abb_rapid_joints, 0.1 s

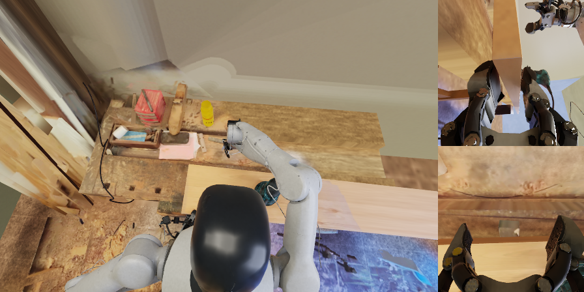R joints -142 91 127 -69 74 35 46, 520 -49 131, 18 0 -98, 3 -100 0, 104. L joints 127 -40 -45 -123 15 -26 47, 191 126 75, 92 -39 0, -5 -12 99, 24. Camera 71 17 1153, 41 2 -91, 8 -100 2
T_ROB_R: MoveAbsJ [-141.8,91.4,127.3,-68.7,73.7,35.3,46.4], vmax, fine, tool0;
T_ROB_R: g_MoveTo 104.4;
T_ROB_L: MoveAbsJ [127.3,-40.3,-45.1,-122.8,15.3,-26.1,46.8], vmax, fine, tool0;
T_ROB_L: g_MoveTo 24.2;

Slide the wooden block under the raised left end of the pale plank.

T_ROB_R: g_MoveTo 105.1;
T_ROB_L: MoveAbsJ [125.9,-41.9,-44.6,-118.8,15.2,-28.0,46.2], vmax, fine, tool0;
T_ROB_L: g_MoveTo 0.0;
